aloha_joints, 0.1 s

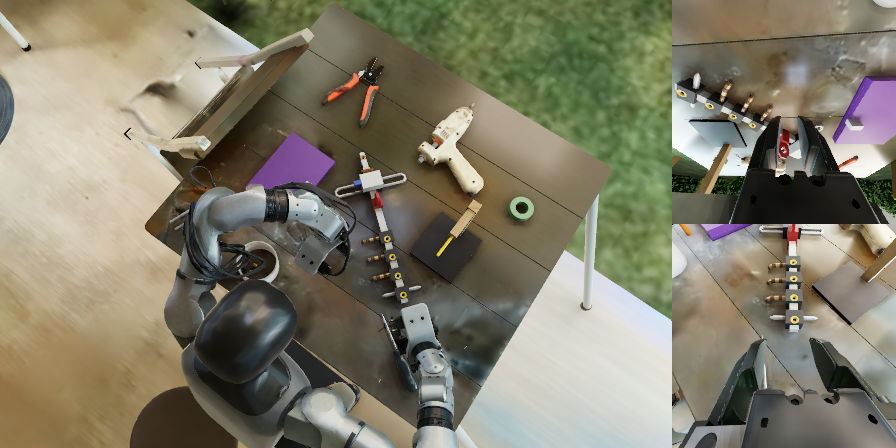R joints -75 -100 88 -24 73 5 22, 260 -157 67, 43 58 -69, 80 -60 -1, 48. L joints -131 42 -121 9 -6 -34 -53, 302 53 89, 17 0 -99, 2 100 0, 18. Camera 51 -151 1237, 23 19 -96, 61 -79 -1
[-2.293, 0.733, -2.120, 0.157, -0.102, -0.590, -0.932, 0.23, -1.304, -1.752, 1.533, -0.421, 1.275, 0.087, 0.389, 0.59]

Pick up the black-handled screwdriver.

[-2.293, 0.733, -2.120, 0.157, -0.102, -0.590, -0.932, 0.22, -1.158, -1.870, 1.638, -0.406, 1.165, -0.241, 0.467, 0.59]
